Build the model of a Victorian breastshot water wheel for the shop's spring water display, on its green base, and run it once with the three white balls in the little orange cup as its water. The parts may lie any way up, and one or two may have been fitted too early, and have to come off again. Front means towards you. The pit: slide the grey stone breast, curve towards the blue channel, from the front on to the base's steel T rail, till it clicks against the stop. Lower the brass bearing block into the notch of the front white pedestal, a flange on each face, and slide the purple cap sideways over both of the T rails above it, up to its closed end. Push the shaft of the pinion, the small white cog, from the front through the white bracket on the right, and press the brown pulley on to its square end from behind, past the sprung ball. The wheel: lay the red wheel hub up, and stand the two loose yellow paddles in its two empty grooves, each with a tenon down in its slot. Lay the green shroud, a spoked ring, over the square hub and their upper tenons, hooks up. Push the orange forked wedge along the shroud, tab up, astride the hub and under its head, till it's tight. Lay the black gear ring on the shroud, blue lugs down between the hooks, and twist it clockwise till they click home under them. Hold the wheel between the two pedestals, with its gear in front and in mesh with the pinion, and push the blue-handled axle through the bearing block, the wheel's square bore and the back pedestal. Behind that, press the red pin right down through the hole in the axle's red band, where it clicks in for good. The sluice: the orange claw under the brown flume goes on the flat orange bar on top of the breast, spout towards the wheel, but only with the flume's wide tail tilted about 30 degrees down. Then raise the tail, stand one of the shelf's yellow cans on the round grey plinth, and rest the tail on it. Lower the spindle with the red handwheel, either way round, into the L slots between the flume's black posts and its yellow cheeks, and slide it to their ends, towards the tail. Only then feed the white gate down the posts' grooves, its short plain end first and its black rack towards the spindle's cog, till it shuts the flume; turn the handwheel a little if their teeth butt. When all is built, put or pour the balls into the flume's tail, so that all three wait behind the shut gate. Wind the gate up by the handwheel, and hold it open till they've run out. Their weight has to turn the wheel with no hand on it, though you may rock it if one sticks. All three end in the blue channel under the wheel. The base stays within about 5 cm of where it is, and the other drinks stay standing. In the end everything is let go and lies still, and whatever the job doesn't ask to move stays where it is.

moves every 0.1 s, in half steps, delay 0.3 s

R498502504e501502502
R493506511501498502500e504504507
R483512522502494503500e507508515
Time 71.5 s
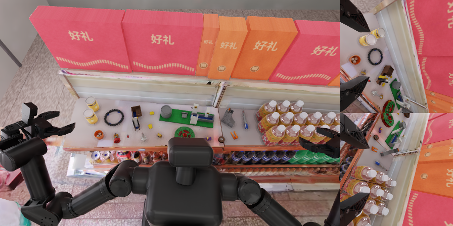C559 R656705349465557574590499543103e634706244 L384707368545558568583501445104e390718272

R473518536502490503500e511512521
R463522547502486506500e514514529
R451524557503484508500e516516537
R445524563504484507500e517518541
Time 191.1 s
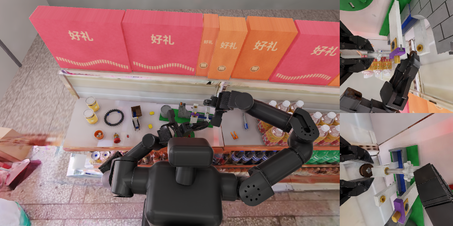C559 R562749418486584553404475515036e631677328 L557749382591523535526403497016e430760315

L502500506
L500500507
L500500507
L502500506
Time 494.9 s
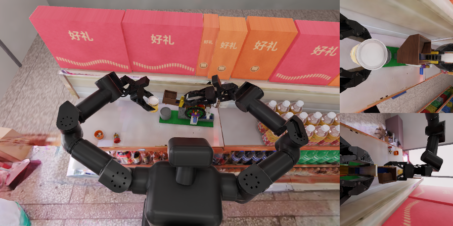C559 R523724407409540508508499600034e630697332 L481748412564577494491500400060e400686340

hold
hold
hold
hold
L513504499
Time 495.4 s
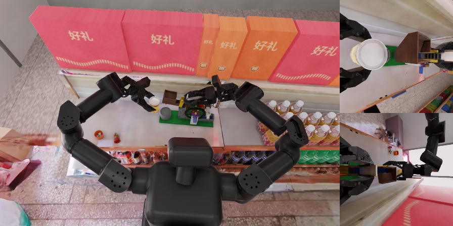C559 R523724407409540508508499600034e630697332 L482749412564577494490500401060e400686341

L524506497501500502490
L528508492
L526508493499500503490
L524506497
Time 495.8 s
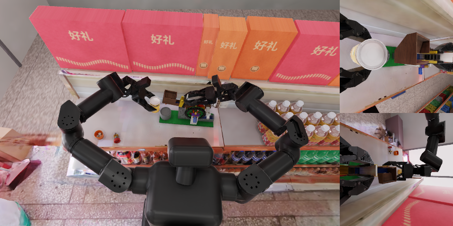C559 R523724407409540508508499600034e630697332 L483749412564577494491501400060e401686341

L525502494
L521502496
L518504495
L517504497
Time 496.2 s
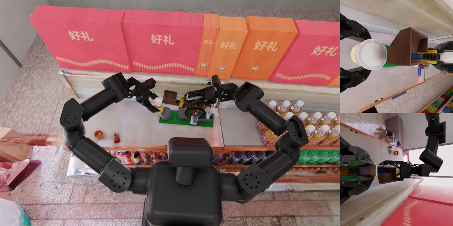C559 R523724407409540508508499600034e630697332 L488750411563578495491500400060e402685343

L516504495
L512502497
L512502497
L511502498
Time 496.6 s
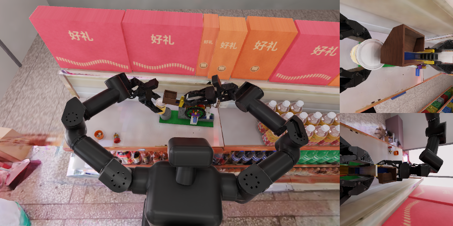C559 R523724407409540508508499600034e630697332 L492751411563578495491500400060e404685345

L510502496
L510502496
L510502496
L510502496
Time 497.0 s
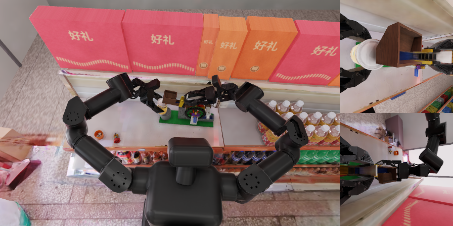C559 R523724407409540508508499600034e630697332 L494751411563578495491500400060e405685346

L508502497
L508502497
L508502497
L508502497
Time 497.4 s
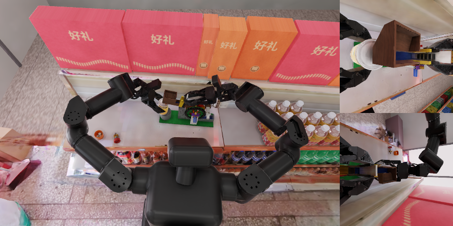C559 R523724407409540508508499600034e630697332 L495751411563578495491500400060e405685346

L508502497
L508502497
L507502496
L507502496
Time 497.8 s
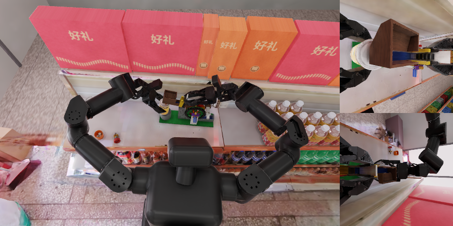C559 R523724407409540508508499600034e630697332 L497751411563578495491500400060e406684347

L508502497
L508502497
L503502498
hold
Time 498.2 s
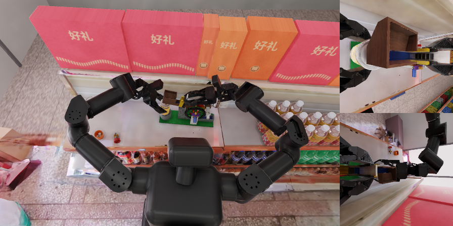C559 R523724407409540508508499600034e630697332 L498751410563578495491500400060e406684347

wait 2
L501504497
L501506497
L500506500
L500506500
L498506501
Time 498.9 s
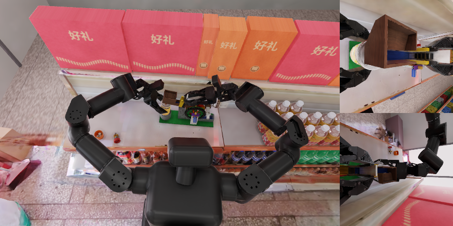C559 R523724407409540508508499600034e630697332 L499752410563578494491500400060e406685347

L498508501
L498512501
L500500500
L500500500
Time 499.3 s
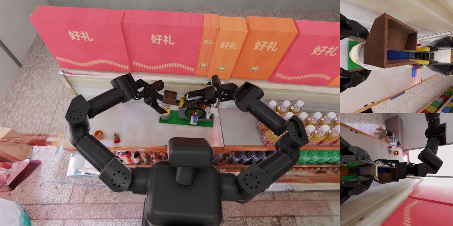C559 R523724407409540508508499600034e630697332 L499752410563577494490500400060e407685348

hold
hold
hold
hold
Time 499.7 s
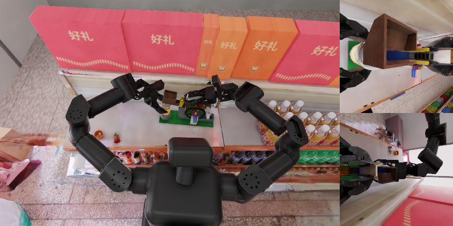C559 R523724407409540508508499600034e630697332 L499752410563577494491500400060e407685348

L502502499502500499490
L504502500
L503502498
L503500498
L500500500
hold
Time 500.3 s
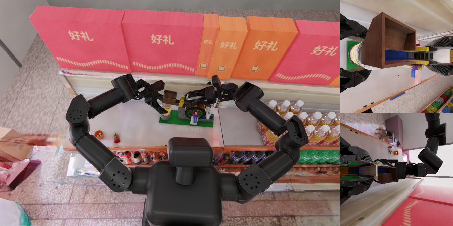C559 R523724407409540508508499600034e630697332 L500752410563577495490501400060e407685348

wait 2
L500500500500500496490
L497502499499500491490
L496502500498500489490
L496502500498500489490
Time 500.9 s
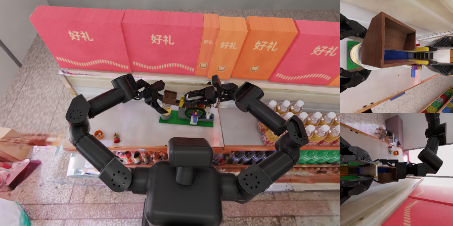C559 R523724407409540508508499600034e630697332 L500752410564577495490501400060e406685348

L497504499498498494490
L498506501
L498508501
L500500500
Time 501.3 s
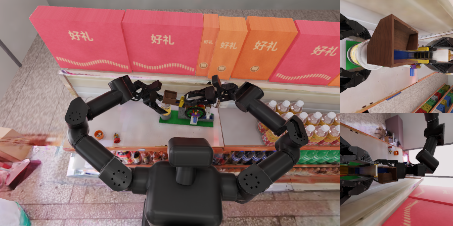C559 R523724407409540508508499600034e630697332 L499752410568573494490501400060e405687346

hold
hold
hold
R497500499498500494490
R493498500500500488490
